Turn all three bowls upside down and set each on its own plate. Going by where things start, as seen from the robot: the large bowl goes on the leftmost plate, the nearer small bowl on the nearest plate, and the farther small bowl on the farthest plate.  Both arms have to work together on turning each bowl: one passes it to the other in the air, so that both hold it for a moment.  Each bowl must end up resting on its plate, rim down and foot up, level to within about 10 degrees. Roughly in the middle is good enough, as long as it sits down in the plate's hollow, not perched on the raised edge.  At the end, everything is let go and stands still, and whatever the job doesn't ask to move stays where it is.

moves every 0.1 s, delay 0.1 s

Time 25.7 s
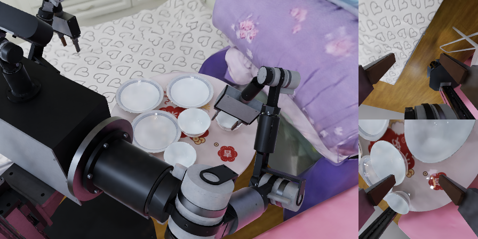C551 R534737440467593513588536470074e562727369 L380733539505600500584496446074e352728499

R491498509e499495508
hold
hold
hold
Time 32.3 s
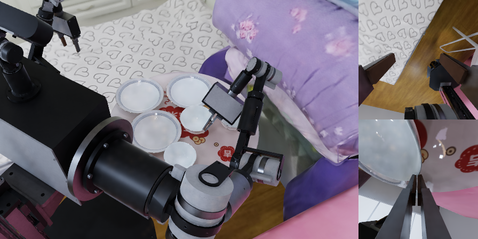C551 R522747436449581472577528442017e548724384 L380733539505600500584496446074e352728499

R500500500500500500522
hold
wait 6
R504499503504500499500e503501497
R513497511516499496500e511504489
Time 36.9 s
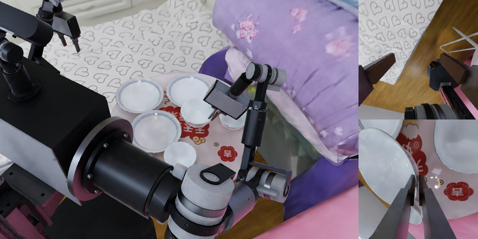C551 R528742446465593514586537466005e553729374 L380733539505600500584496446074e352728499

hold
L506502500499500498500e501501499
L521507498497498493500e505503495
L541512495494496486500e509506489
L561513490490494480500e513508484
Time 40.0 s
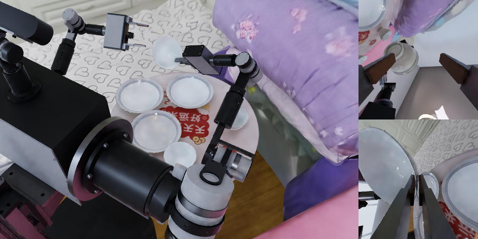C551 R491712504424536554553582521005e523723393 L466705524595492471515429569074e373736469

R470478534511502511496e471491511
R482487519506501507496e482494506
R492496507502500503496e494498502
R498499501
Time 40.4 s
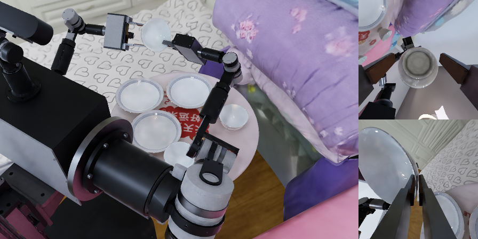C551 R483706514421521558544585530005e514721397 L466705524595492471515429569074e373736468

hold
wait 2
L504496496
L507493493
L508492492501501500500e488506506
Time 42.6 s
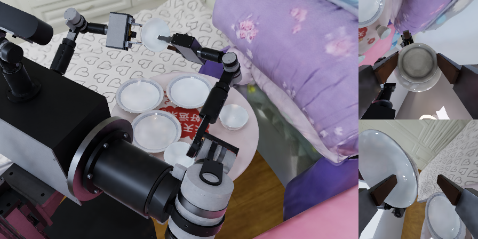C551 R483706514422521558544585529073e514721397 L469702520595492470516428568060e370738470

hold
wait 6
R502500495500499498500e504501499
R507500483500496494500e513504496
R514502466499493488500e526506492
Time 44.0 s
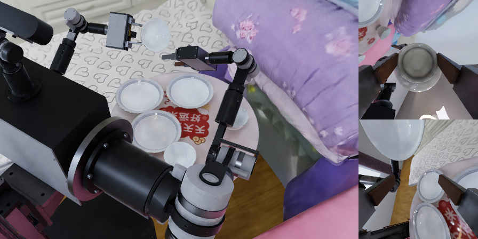C551 R490714481423553536564568536073e535725388 L469702520595492470516428568060e370738470

R530553398484482470500e554505469
R536555395482483470500e551502468
R540549400482486472500e545501468
R540539411483488476500e537499471
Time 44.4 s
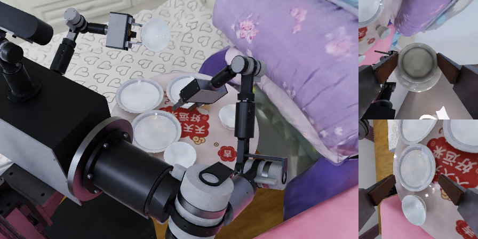C551 R504736436450586500579546540073e554726377 L469702520595492470516428568060e370738470

R534527431486491481500e528498477
R521515459491495489500e516498486
R508505486497499496500e506499495
R502501498
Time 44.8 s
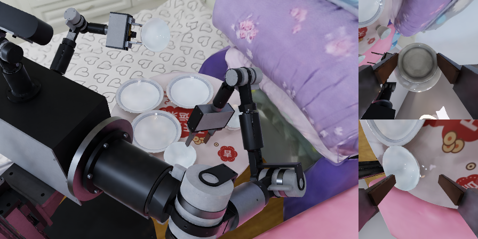C551 R513743417466593483583537541073e563726369 L469702520595492470516428568060e370738470

hold
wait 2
L501500500502500500490e499500502
L502501497509501501490e496500506
L503503492518502503490e493499511
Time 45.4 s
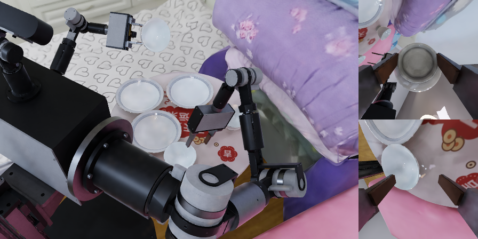C551 R514743417467593484583537541073e564726369 L469702520595495469517425564060e368738472

L504505489526503504490e489499516
L503508486533504504490e485499520
L502511484539506505490e482498523
L501515482543509505490e480496527
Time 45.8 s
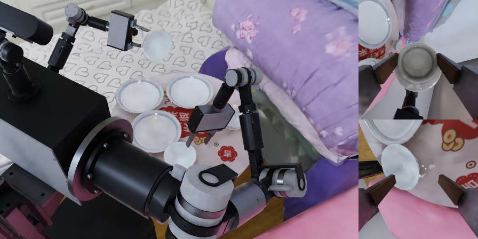C551 R514743417467593484583537541073e564726369 L471706514592517465525405520060e363737480

L499519481545512505490e479494528
L497523480547514505490e478493528
L493526480547517504490e477492527
L490528480546519504490e477491526
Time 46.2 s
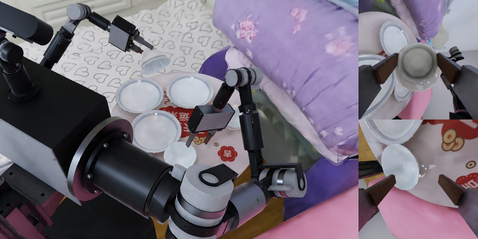C551 R514743417467593484583537541073e564726369 L469715505583546469526418448060e354734491

L487529481544521505490e477489525
L484530482540522505490e478489524
L483529484536522504490e479489521
L483528485532521504490e481490517
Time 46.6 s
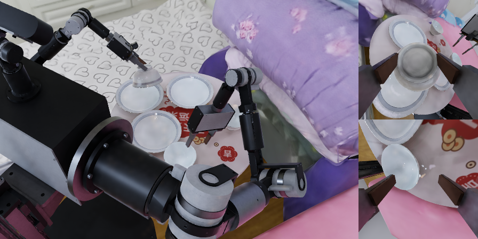C551 R514743417467593484583537541073e564726369 L463728497571567479504466406060e345730501

L483525487527519504490e484491515
L485520490520516503490e487492511
L488514493514512503490e491494508
L493508496508507502490e495496505
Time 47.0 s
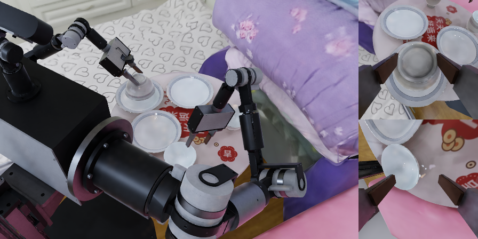C551 R514743417467593484583537541073e564726369 L457737493563576486482497402060e340727506

L497503499503502500490e497499502
hold
hold
hold
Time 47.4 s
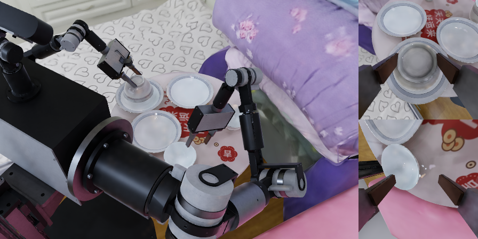C551 R514743417467593484583537541073e564726369 L456738492563577487480500402060e338726507

hold
R498506499500500500460 L501504500
R497512499500500500460 L503509499
R496513498500499500481 L503512498
R496513497 L502511498
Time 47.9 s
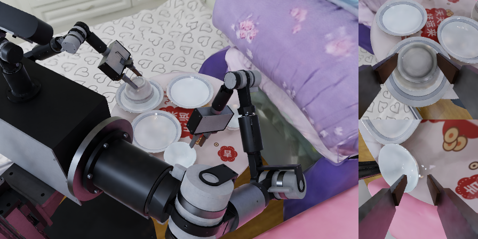C551 R512747416467593484583537541034e563728367 L457741492563577487480500402060e338728505

R496514498e491511493 L502511498e502511489
R497511498e491511495 L502509499e504511488
R496511498500500501490 L501508499
R496512498500500501490 L500508500
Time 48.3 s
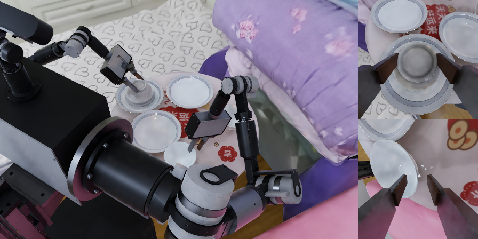C551 R511752416466593484583537541027e561731365 L458745491563576487480499402060e339731502

R497508498 L500505500
R497506498500500500490 L500503500
R497508498500500500490 L500502500
R498506499500500500483 L500501500501501500515e503504495
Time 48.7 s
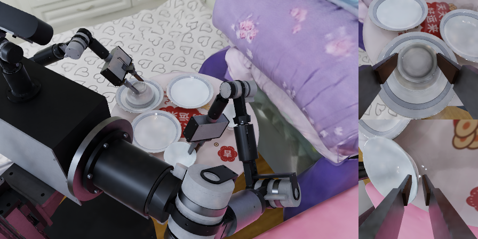C551 R510756415466593484583538541014e560733363 L458746491563577487480499402060e338732501

R499502499500499500486 L500501500501501500515e503504495
L500500500500500500512
hold
hold
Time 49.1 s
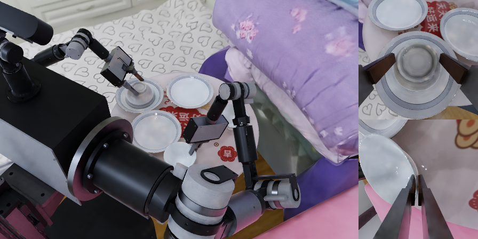C551 R509756415466593484583538541003e560733363 L458746492563577487480500402074e339733500

hold
R500494500 L500496500
R500488500 L500491500
R500486501 L500489500
R500486501 L500489500
R500486500e494499509 L501489500
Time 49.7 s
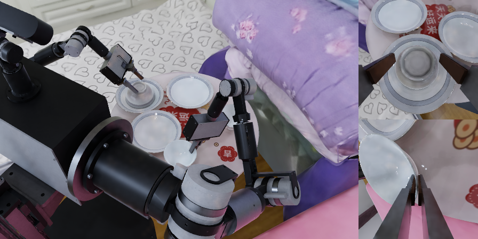C551 R510751415466593483583537542003e559732365 L458742492563577487480500402074e340731502

R500486500e493499509 L501489500
R499486501 L500488500
R499488501 L500491500
R499494500 L500496500
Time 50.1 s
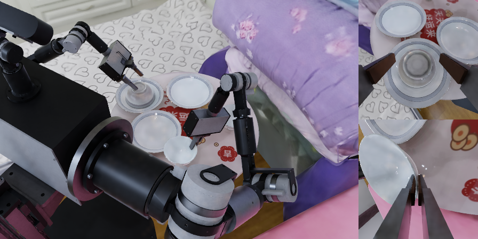C551 R510745415466593483583537542003e558731368 L458738491563577487480500402074e342729503

hold
hold
hold
L505498498496499499500e502501499
L518493492487495496500e507503495
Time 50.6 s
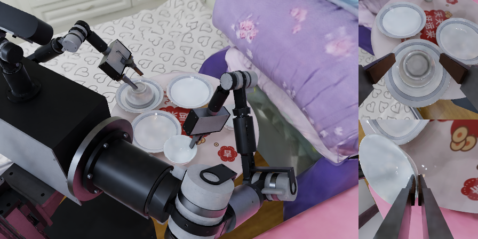C551 R510745415466593484583537542003e558730369 L459737491563576485480498402074e343730502

L534486487475491493500e513506489
L547476485464487490500e518508484
L555464489455484488500e521509480
L556454499447482487500e523510477
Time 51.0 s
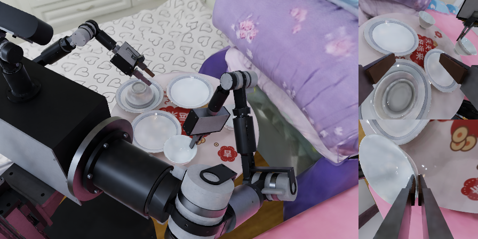C551 R510745415466593483583537542003e558730369 L478726485578552465494450414074e349732496

L553449514443481487500e524509475
L547451528442482488500e524508475
L538458539445484489500e523506476
L528469542452487491500e519504479
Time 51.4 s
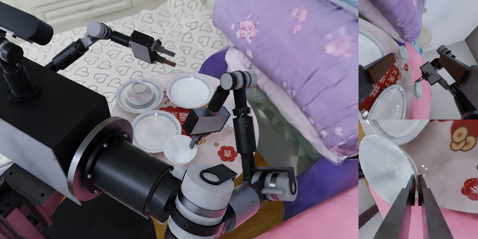C551 R510745415466593483583537542003e558730369 L498705497594503465496402482074e358735487

L518482537463490494500e515503484
L509492523478494496500e508502490
L503498508492498498500e503501496
hold
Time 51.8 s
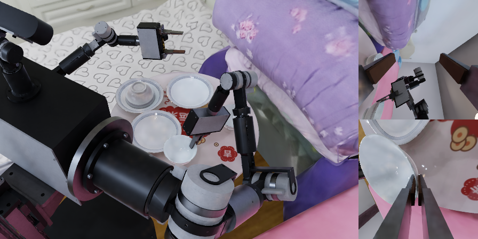C551 R510745415466593483583537542003e558730369 L503700507596486477490402517074e363736482

hold
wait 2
R498498506501501502498e498500501
R492491521505502508498e493501505
R486480540510503515498e487501510
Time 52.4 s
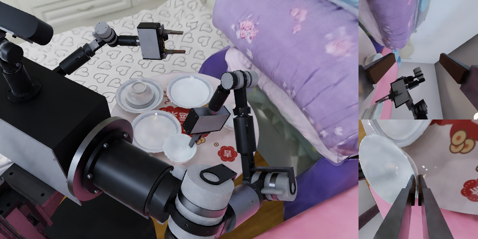C551 R508743419461591487581540542003e556730371 L503700507596486477490402517074e363737482

R483469556514504522498e481501514
R484460568517505527498e476500517
R490453575519508530498e473500518
R499449579521510531498e470499519
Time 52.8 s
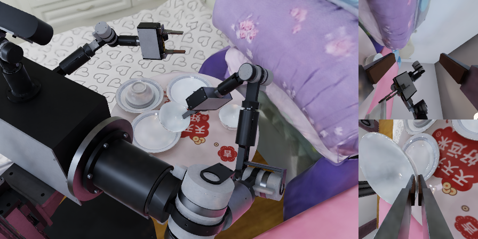C551 R502726448429570514566558548003e547731377 L503700507596486477490402517074e363737482

R508451578521512531498e468498518
R516457573520514531498e468498517
R522467566518515529498e469498515
R525479558514515526498e472496513
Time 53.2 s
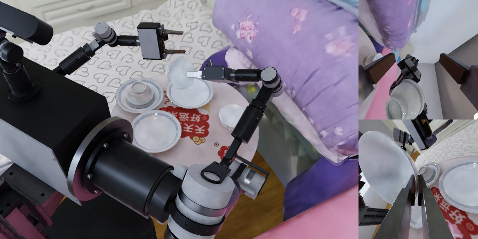C551 R509708480414524546548567556003e534730384 L503700507596486477490402517074e363737482

R523489549510513522498e476496511
R518497538508511518498e480496509
R513501527505509513498e484498506
R507502515502505507498e490499503
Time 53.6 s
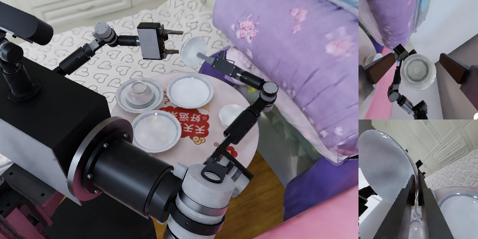C551 R518706497421494562540572557003e526728387 L503700507596486477490402517074e363737482

R502501505501502503498e496500501
hold
hold
hold
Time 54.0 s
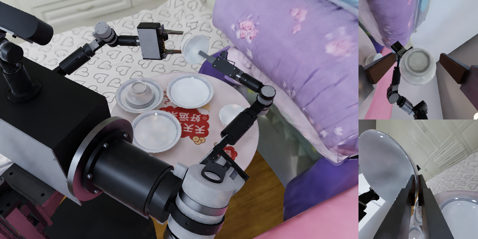C551 R518706498423492563539572557003e524728388 L503700507596486477490402517074e363736481

hold
L502499499
L504499497
L504499496
L503499497e494495512
L503499497500501501500e493494515
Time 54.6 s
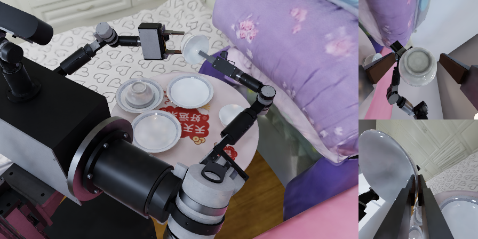C551 R518706498423492563539572557003e524728388 L505699506596485477489402517074e364736482

L503500498
L503499498
L502499498
L502499498e495497508
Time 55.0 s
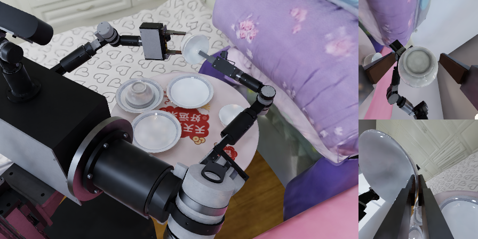C551 R518706498423492563539572557003e524728388 L506699505596486476490402517074e362734485

L502500498e494496510
L501501499
L502500499
L502499498
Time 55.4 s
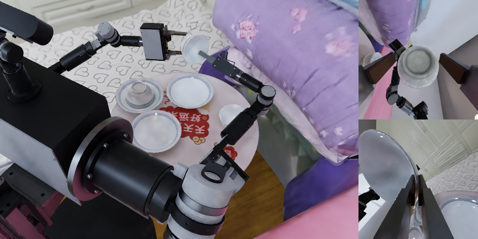C551 R518706498423492563539572557003e524728388 L507699504596486476490402517074e361734488

L502499498
L502499499e497496508
L502499499e496495509
L501500498
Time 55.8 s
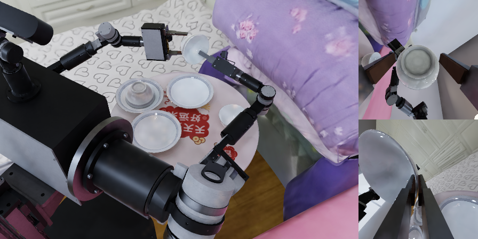C551 R518706498423492563539572557003e524728388 L507699503596486476490402517074e361733489

L501500498501500500500
L502500499
L501500499500500500460
L500499499500500500460
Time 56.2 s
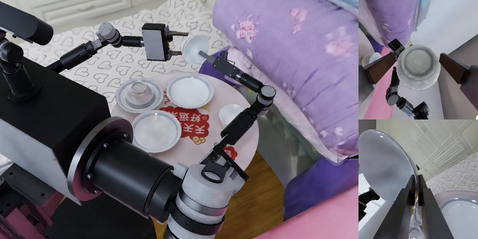C551 R518706498423492563539572557003e524728388 L508699503596486476490402516054e361732489

L500500500500500500460
L500500500500501500460
L500500500500501500460
L500500500500500500460
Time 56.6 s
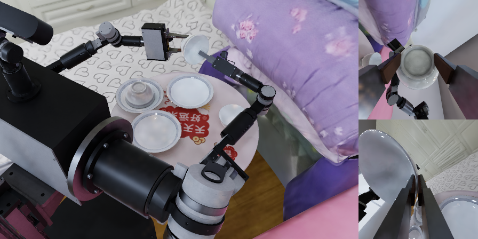C551 R518706498423492563539572557003e524728388 L508699503596486475490402516052e361732489

hold
hold
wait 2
R500500500500500500540
R500500500500500500540
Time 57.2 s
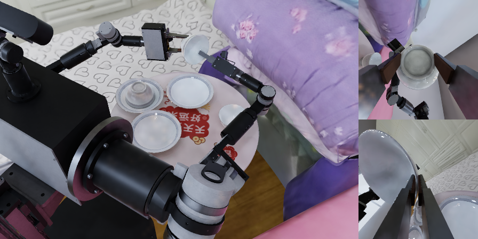C551 R518706498423492563539572557018e524728388 L508699503596486475490402516052e361732489

R500500500500500500540
R500500500500500500532
R500500500500500500521
R500500500500500500505
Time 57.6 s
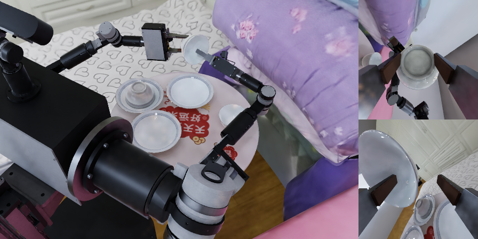C551 R518706498423492563539572557073e524728388 L508699503596486475490402516052e361732489

hold
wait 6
R501501499498499498500e504499500
R503503494495498495500e512498499
R507508488490496491500e522498496
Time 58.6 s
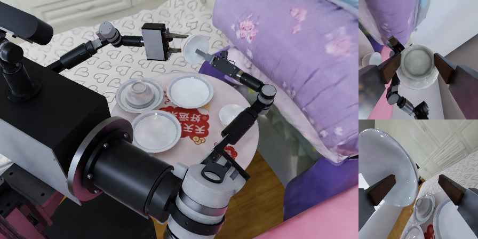C551 R519706497421496562540573555073e528728387 L508699503596486475490402516052e361732489

R513515483485495487500e533496494
R520521477481497484500e541494491
R527528471476499482500e546493487
R536534466472501480500e550489485
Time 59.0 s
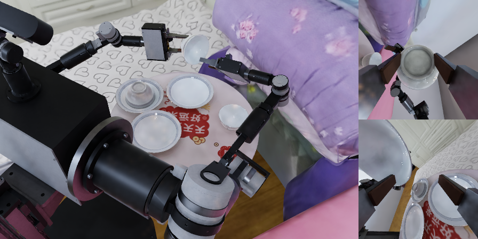C551 R526715487421531553554576535073e543725383 L508699503596486475490402516052e361732489

R546537461471504479500e552486482
R553539455470508479500e551486478
R557538452470511480500e548485475
R558534451472513481500e544484475
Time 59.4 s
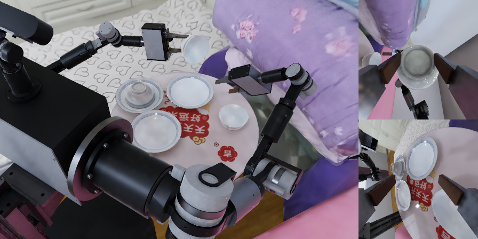C551 R547732468442573535577564495074e563720375 L508699503596486475490402516052e361732489

R555528452475514483500e538485476
R548522457479513486500e530487479
R537515466485510489500e522490483
R522507480492506494500e513494489
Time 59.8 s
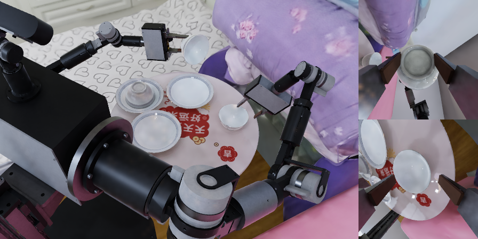C551 R566742450464592518584540463073e576715367 L508699503596486475490402516052e361732489

R508502493497503498500e505498496
hold
hold
hold
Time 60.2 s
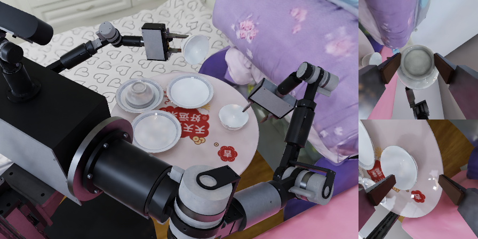C551 R568742448466593516584538460074e578714365 L508699503596486475490402516052e362732490

hold
L500501491504502501490e500500501
L500505468514507502490e501498502
L497511441528513502490e503497502
L491521421540518502490e504496503
L482532413547522502490e505495503
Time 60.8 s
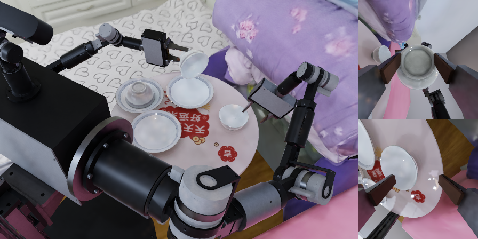C551 R568742448466593516584538460074e578714365 L506705479590504456493403478052e363731490

L472542416553526501490e506494503
L465547428555528500490e507493504
L460548445553528499490e507493503
L458545463550527498490e506495502
